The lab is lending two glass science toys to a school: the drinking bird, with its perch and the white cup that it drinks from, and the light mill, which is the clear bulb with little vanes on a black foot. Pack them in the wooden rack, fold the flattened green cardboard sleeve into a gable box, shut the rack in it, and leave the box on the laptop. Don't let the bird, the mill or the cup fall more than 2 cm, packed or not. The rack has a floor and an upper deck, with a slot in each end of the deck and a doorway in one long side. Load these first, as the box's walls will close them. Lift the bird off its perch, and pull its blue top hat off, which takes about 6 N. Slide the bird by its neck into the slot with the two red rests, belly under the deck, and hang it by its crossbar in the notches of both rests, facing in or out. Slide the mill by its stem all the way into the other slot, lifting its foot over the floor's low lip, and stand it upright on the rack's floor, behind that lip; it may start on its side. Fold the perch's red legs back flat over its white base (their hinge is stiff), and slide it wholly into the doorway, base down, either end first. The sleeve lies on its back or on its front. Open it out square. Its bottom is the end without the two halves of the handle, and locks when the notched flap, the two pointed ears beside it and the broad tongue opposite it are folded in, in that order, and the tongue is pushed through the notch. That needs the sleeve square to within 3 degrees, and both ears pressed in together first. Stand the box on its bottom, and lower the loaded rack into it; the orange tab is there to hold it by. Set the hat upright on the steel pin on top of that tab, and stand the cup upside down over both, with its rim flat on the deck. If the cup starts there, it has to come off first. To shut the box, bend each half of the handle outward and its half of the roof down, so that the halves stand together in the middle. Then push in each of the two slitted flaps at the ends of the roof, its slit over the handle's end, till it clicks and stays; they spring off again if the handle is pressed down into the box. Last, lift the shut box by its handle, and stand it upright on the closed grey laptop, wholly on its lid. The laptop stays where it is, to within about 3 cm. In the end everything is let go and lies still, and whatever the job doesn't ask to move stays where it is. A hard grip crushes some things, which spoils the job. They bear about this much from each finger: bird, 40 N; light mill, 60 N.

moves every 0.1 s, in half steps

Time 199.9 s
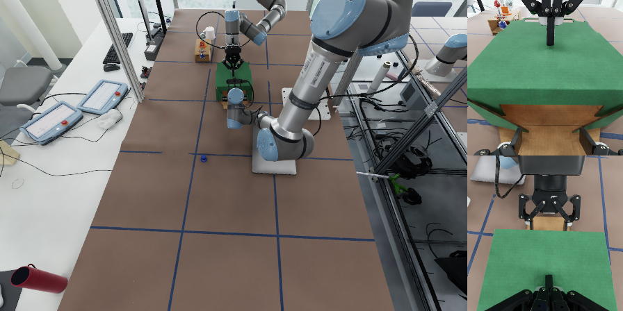C554 R497723557501594466400500497000 L499747531498571571600499503087

L499500542
L499500544
L499500537
L498500526
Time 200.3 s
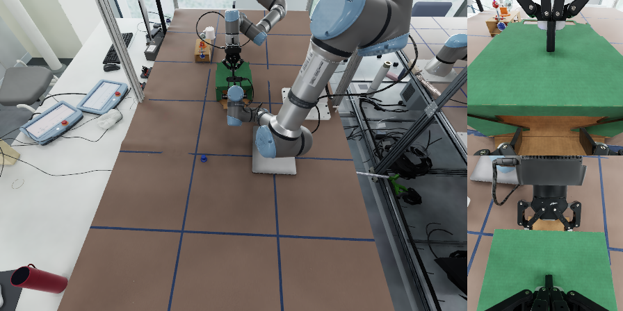C554 R497723557501594466400500497000 L498747535498571571600499503087

L498500516
L498500509
L499502504
L501480483
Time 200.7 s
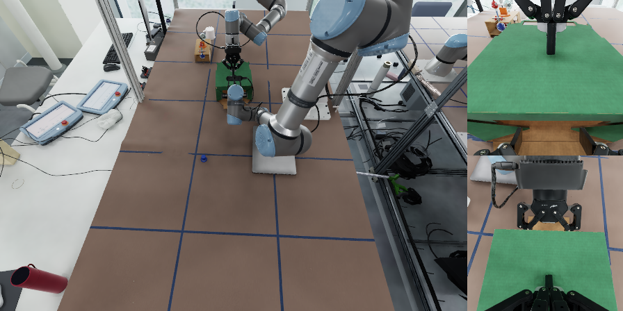C554 R497723557501594466400500497000 L498747537498571571600499503087

L501458463
L501436443
L498420426
L499412419500500500460
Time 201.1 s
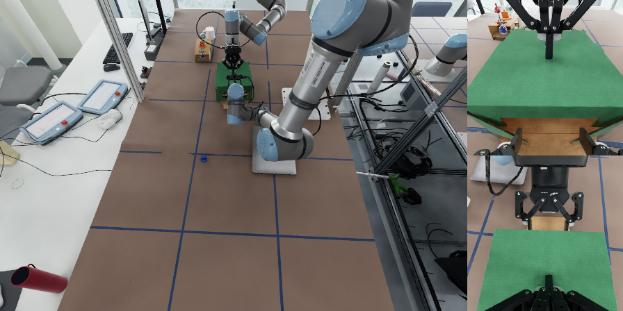C554 R497723557501594466400500497000 L499741531498571571600499503087

L500408414500500500460
L499428432500500500460
L499448452
L499470472500500500460
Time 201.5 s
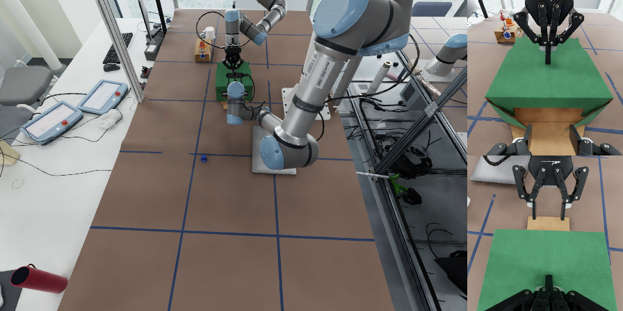C554 R497723557501594466400500497000 L499732523498571571600499503054

L499484484500500500469
L497492490500500500483
L498494493500500500483
L498496496500500500489
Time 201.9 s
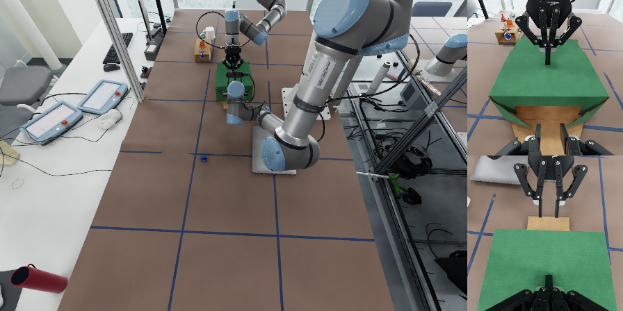C554 R497723557501594466400500497000 L499731522498571571600499503032

hold
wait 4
L500502500500498500500
L500504500501494496500
L500506497500488490500
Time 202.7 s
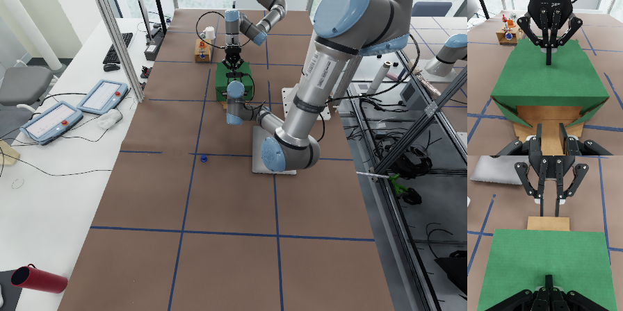C554 R497723557501594466400500497000 L498730522498571571600499504030

L501510496501482483500
L502516491499474474500
L501520488500466467500
L502524487500460460500
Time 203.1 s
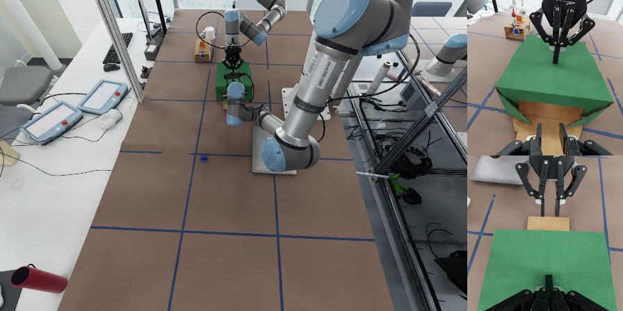C554 R497723557501594466400500497000 L498731521498571570599490514030

L502526484501454453500
L503528482500448447500
L503530480501444443500
L504532478500440440500
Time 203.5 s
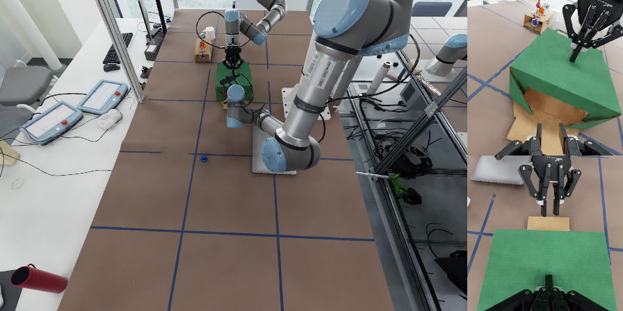C554 R497723557501594466400500497000 L498734519498571570589470533030

L504532478502438438500
L503532477501436436500
L503532477501434436500
L504532475501434436500
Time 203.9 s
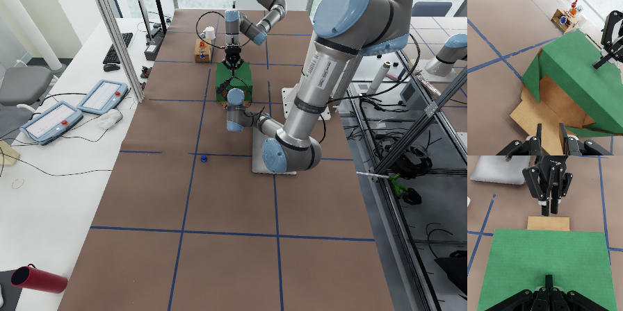C554 R497723557501594466400500497000 L498738516498571570567449554030

L505532476501436436500
L505532476502438438500
L504530478502440441500
L505528481501444446500
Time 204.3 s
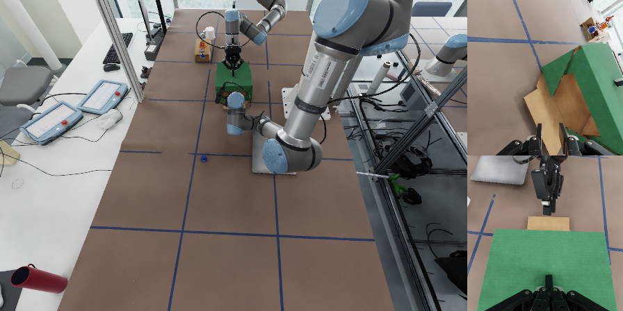C554 R497723557501594466400500497000 L499741514498572570536435567030

L505526481500448450500
L505522484501454456500
L504520485501462463500
L504516488500470470500
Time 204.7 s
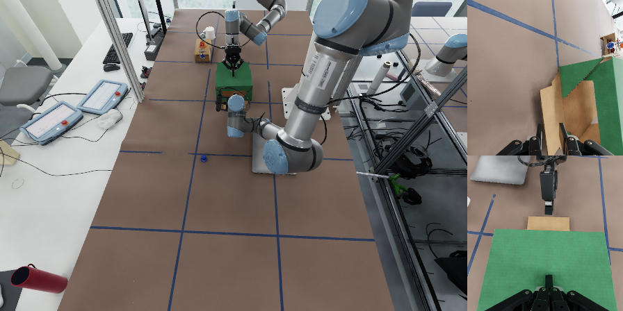C554 R497723557501594466400500497000 L499744512497572570509431572030

L504512491500478477500
L504508495499486484500
L504506495500492490500
L504504498501496496500
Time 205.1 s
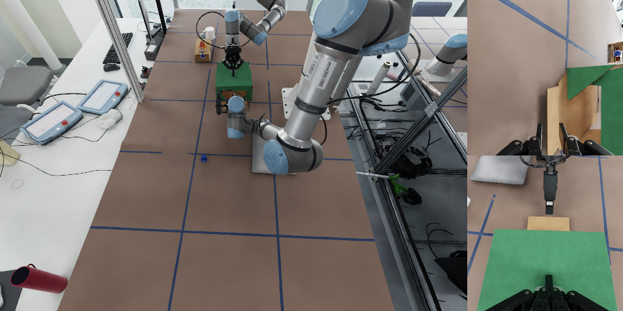C554 R497723557501594466400500497000 L499745511498572569498431572030

L502504497
hold
hold
hold
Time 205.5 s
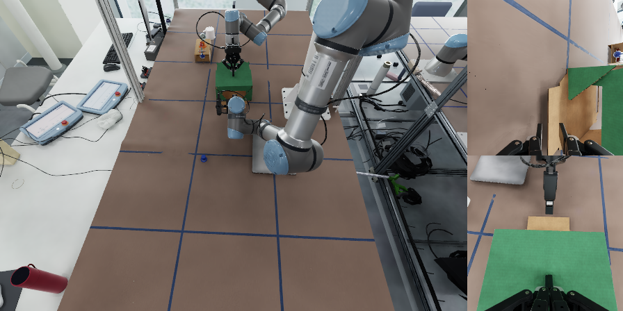C554 R497723557501594466400500497000 L499745511498572570498430572030

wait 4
L500504507
L500510513
L498516519
L499518524
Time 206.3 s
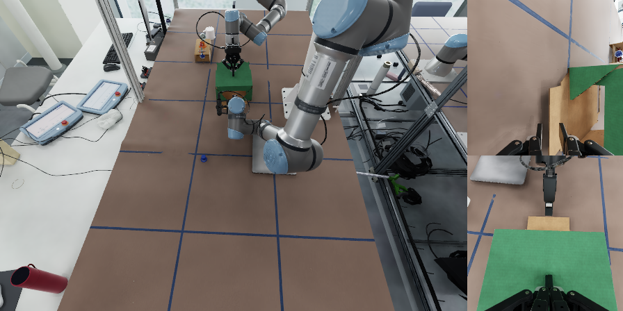C554 R497723557501594466400500497000 L499746511498572570498430572030

L499514527
L499510527
L500504530
L500502530
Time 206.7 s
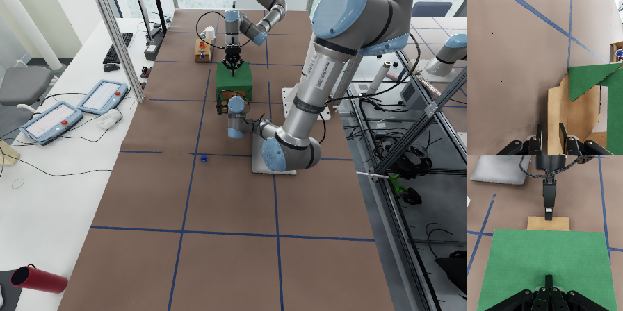C554 R497723557501594466400500497000 L499748514498572570498430572030

L498484529
L498466529
L499450532
L499436537
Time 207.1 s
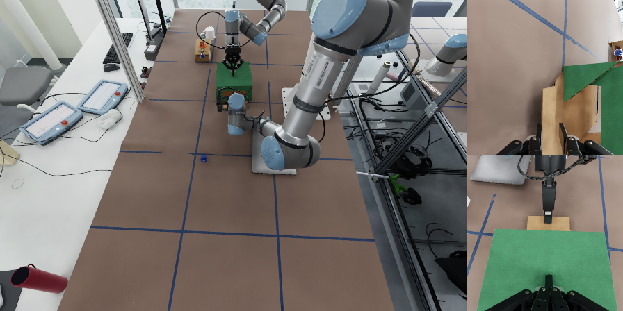C554 R497723557501594466400500497000 L499745518498572569498431572030

L496430542
L496428545
L496438525
L496450505
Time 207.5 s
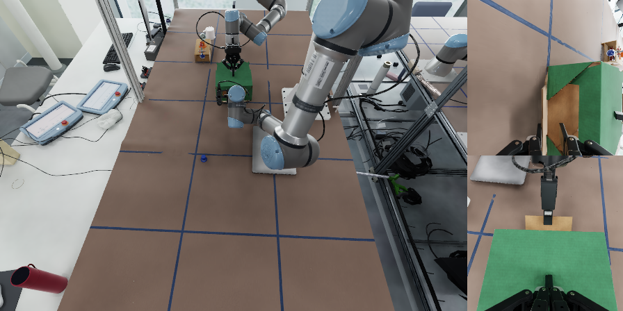C554 R497723557501594466400500497000 L499738522498572569498431572030

L496458485
L497470475
L499486469500500500492
L498500466500500500492
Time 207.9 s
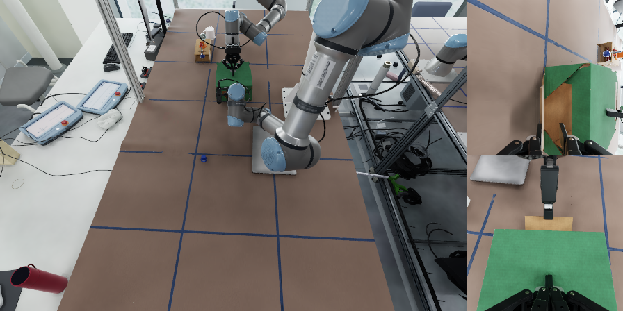C554 R497723557501594466400500497000 L499735520498572569498430572030

L498512463500500500492
L499512472
L497516470500500500489
L497522468500500500492
